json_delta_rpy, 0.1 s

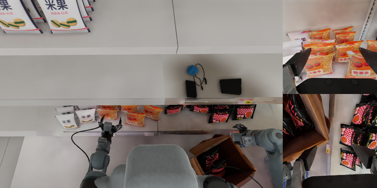R 283 -502 263, 33 4 -94, 94 11 33, 81. L 416 222 232, 95 -13 -30, -14 -99 -3, 101. Camera 22 37 1323, 45 0 -89, -1 -100 -1

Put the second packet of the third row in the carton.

{"right": {"position": {"x": 24.8, "y": -8.3, "z": -8.7}, "rotation": {"roll": 0.0, "pitch": -0.5, "yaw": -1.6}, "grip": 0.89}}
